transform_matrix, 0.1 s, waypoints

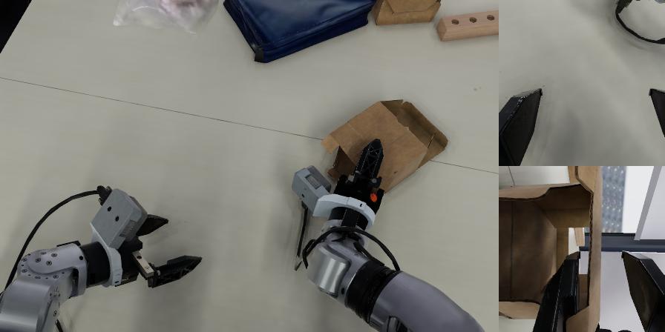R 431 -40 70, 98 -18 -7, 7 -2 100, 30. L 248 195 58, 57 -65 -51, -57 -75 33, 80. Camera 67 55 688, 44 10 -89, 22 -98 0
right matrix: 0.182 0.068 0.981 0.431 0.983 -0.021 -0.181 -0.040 0.008 0.997 -0.071 0.070; gripper: 0.030
left matrix: 0.593 -0.572 0.566 0.248 -0.105 -0.752 -0.650 0.195 0.798 0.326 -0.506 0.058; gripper: 0.080

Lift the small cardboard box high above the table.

right matrix: 0.187 0.061 0.981 0.437 0.982 -0.008 -0.186 -0.046 -0.004 0.998 -0.061 0.072; gripper: 0.000
